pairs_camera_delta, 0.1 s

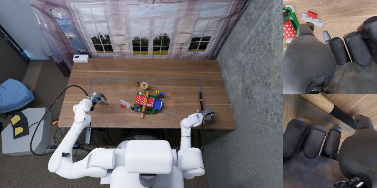R 522 156 1414, 0 25 97, -100 -4 1, 36, tips -68 -138 234, -64 -183 234, -26 -135 139, -12 -143 129, 5 -151 122. L -264 67 1277, 40 59 71, -44 -55 71, 25, tips -68 151 218, -67 184 218, -32 147 125, -13 153 117, 9 153 118. Camera 1335, 1 -48 -88

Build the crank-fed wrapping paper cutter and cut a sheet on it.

R: position x=+0 y=+2 z=+8 rotation rx=+0.0 ry=+0.0 rz=+0.0 grip=-1 ring ring_x=+0 ring_y=+0 ring_z=+0 | L: rotation rx=+0.1 ry=+0.0 rz=+0.0 grip=+2 thumb thumb_x=+0 thumb_y=+1 thumb_z=+0 index index_x=+0 index_y=-1 index_z=+0 middle middle_x=+0 middle_y=+0 middle_z=+0
